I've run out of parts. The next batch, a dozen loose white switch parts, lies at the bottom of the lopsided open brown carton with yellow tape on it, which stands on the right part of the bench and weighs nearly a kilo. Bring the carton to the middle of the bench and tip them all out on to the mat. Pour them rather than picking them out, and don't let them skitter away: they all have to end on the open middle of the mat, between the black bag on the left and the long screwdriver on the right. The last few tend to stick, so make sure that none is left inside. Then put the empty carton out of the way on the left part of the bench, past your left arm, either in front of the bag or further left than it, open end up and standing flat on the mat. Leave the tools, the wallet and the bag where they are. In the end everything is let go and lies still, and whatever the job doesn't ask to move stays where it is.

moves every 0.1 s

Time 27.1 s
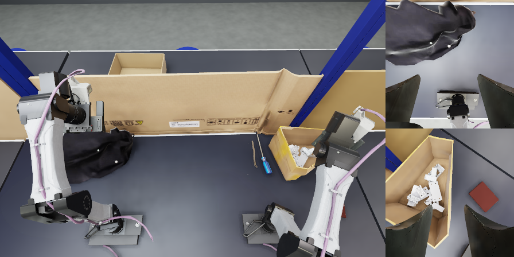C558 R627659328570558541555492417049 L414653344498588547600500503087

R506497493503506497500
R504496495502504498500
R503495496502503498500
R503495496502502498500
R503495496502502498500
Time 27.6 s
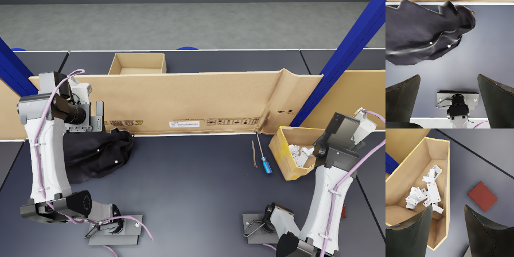C558 R627659327571557540553493416049 L414653344498588547600500503087

R502495497502502498500
R501495498502501498500
R502495498502501498500
R502496497502502498500
R501495498502501498500
R501496497
R501496497502501498500
R501495498
R502495498
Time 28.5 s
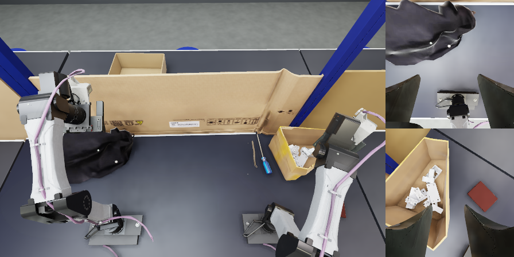C558 R627659326572557540553493415049 L414653344498588547600500503087

R502495498
R502495498
R502495498
R502495498
R501497498
R501497499
R501497499
R500498498
R500498498
R500498498
R501497499
R501498499
R501506498499501501500
R502515498497501504500
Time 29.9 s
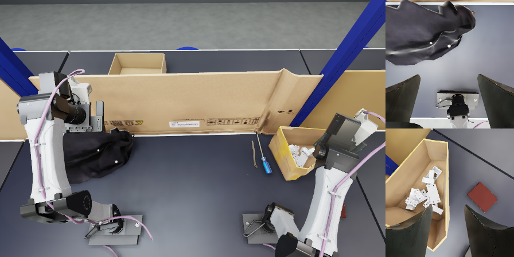C558 R628660326572557539552493415049 L414653344498588547600500503087

R503527498495501508500
R502536500494500510500
R499545502495499511500
R498546504496498510500
R497537504498498508500
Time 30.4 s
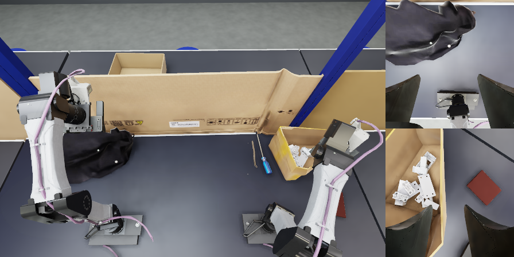C558 R629673324568566533551491414049 L414653344498588547600500503087

R497534504498498507500
R497531503499498506500
R497530502499499506500
R497521502500499504500
R497517503500499503500
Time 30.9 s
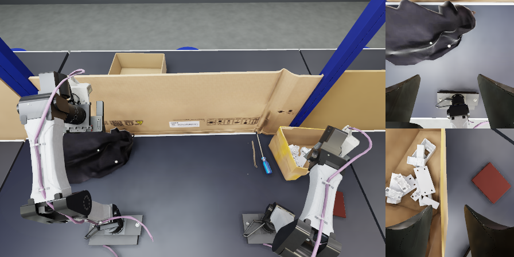C558 R629685324563571531551491415049 L414653344498588547600500503087

R498515503
R498515502500499503500
R498514502500499503500
R498512503
R498512503
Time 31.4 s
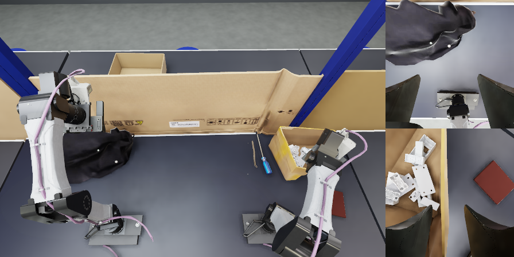C558 R629690325563572531551492415049 L414653344498588547600500503087

R498512502
R498512502
R498510502
R498506502
R498504502
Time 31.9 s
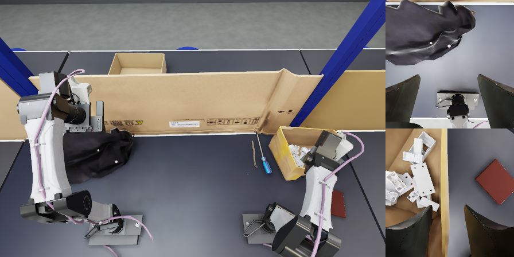C558 R629693325562572531552492415049 L414653344498588547600500503087

R498503502
R498504502
R498504502
R498504502
R498503502
R498503502
R498503502
R498503502
R498503502
R498503502
R499503501
R499503501
R499503501500500501460
R499503501500500501460
R498504501500499502469
R499503498498500501490
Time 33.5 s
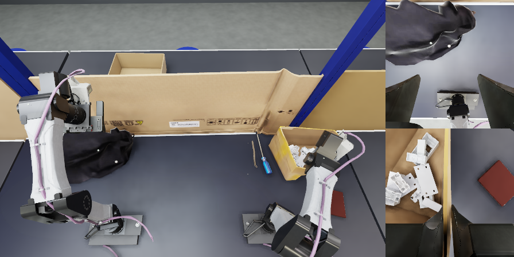C558 R629693325561572533553494415008 L414653344498588547600500503087

R499503498498501501493
R498503498498501501493
R499503498498501501493
R499503498
R499503498
R499503498
R499503498
R500498498499501500493
R500493498
R500484499501502500493
R500475500
R502461503504502498493
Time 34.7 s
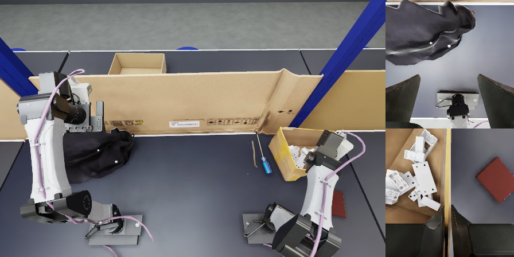C558 R628693324559575530553492415007 L414653344498588547600500503087

R504449506507502496493
R507438510511503494494
R510429514515503492494
R512426518518503490494
R513424520520503488494
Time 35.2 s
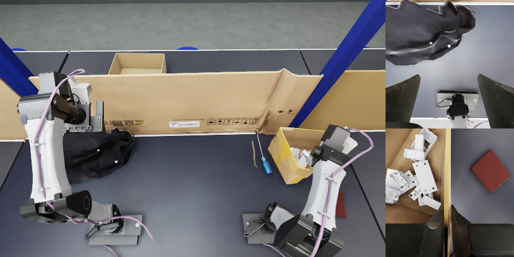C558 R627686322556578526553489416007 L414653344498588547600500503087

R512432519519503488494
R511443516517503490494
R509452513516504491494
R509455512515504491494
R509454512515504491494
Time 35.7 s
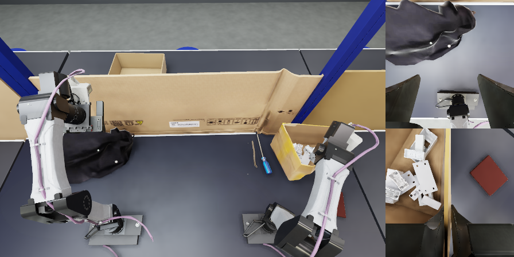C558 R627682323558577527553490416007 L414653344498588547600500503087

R509453512516504491494
R509453513516504491494
R509453513516503491494
R510453513516504491494
R509453513516503491494 L500500500500500500472
R509453513516503491494 L500500500500500500472
R509453513516503491494 L500500500500500500485
R509453513516503490494
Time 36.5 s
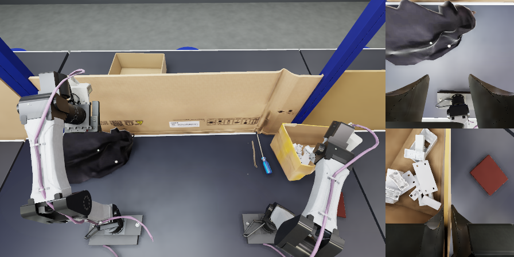C558 R627682323557577527553490416007 L414653344498588547600500503060

R509452514516503490494
R509453513516503491494
R509453513516503491494
R509453513516503490494
R503453512515500491494
R498453511515496492494
R489452510514490492494
R481450510515485492494
R473448510516479492494
R468450510516476493494
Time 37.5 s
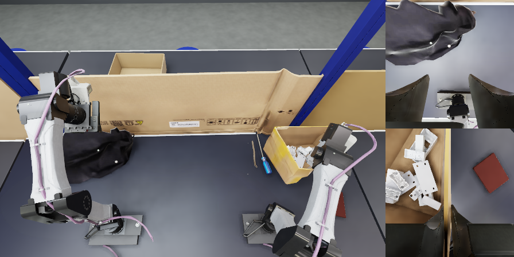C558 R621680321552578534565490424007 L414653344498588547600500503060

R465453510514473495494
R463457509513472496494
R462458510514472496494
R462457512515471496494
R462458513516471497494
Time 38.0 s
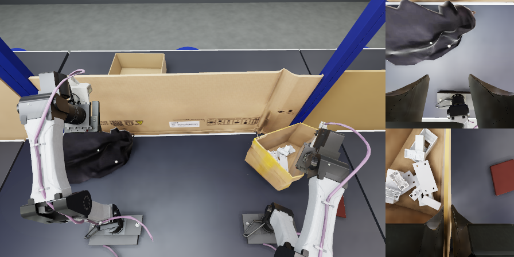C558 R606678319535581547586491450007 L414653344498588547600500503060

R461461513515471499494
R460462513515471500494
R459462514515471501494
R458461514516470502494
R458461514516470503494
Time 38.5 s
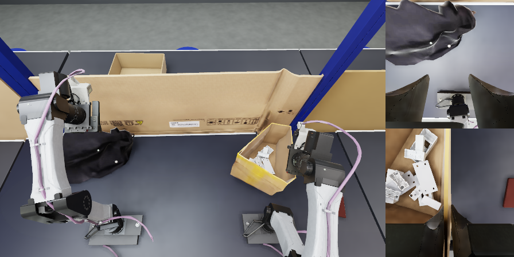C558 R593679319515583554598494483007 L414653344498588547600500503060

R457460514516470504494
R455459514516470505494
R454459514516469506494
R452460514515469507494
R452462513514469508494
